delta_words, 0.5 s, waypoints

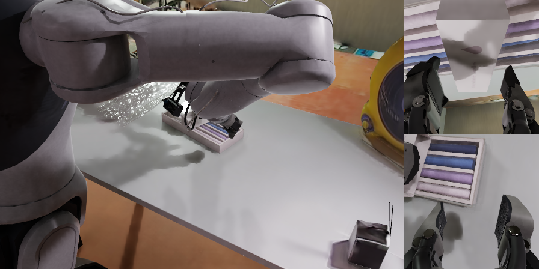R 72 546 828, 22 73 64, 81 23 -54, 61. L -5 589 985, 21 96 16, -59 0 81, 65. Camera 665, 0 57 82, 100 0 0

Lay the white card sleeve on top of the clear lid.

R right 0 close 1 L left 2 up 24 near 1 tipaway 0 open 2
